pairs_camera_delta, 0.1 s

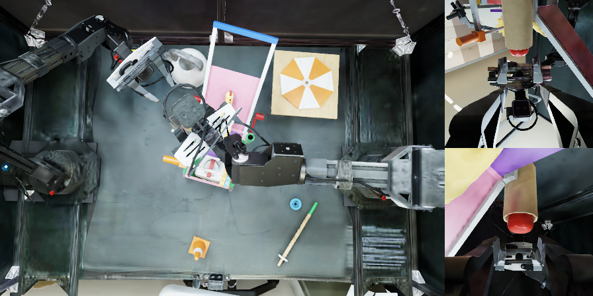R -81 -72 616, -52 -50 69, -72 69 -6, 41. L -133 -127 618, 70 71 -4, 71 -70 5, 38. Camera 855, 2 -8 -100

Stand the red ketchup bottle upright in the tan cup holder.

R: position x=+0 y=+5 z=+11 rotation rx=+0.6 ry=-1.1 rz=-1.0 grip=-1 | L: position x=-2 y=+3 z=-3 rotation rx=-0.3 ry=+0.0 rz=+0.2 grip=+1
